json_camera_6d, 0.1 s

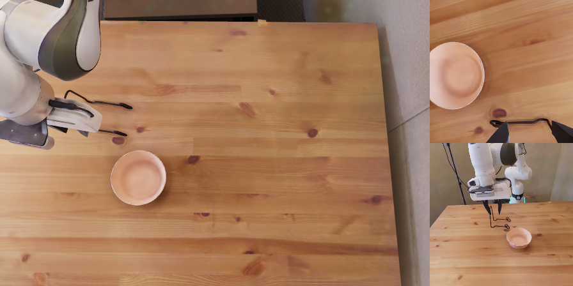R -301 -28 840, 13 28 95, -97 -16 18, 49. Camera 954, -1 -23 -97
{"arm": {"position": [-0.301, -0.028, 0.840], "rotation": [-0.201, 0.947, -0.251, -0.970, -0.158, 0.182], "gripper": 0.049}}

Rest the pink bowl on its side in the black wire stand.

{"arm": {"position": [-0.278, 0.004, 0.848], "rotation": [-0.222, 0.948, -0.229, -0.948, -0.154, 0.280], "gripper": 0.050}}
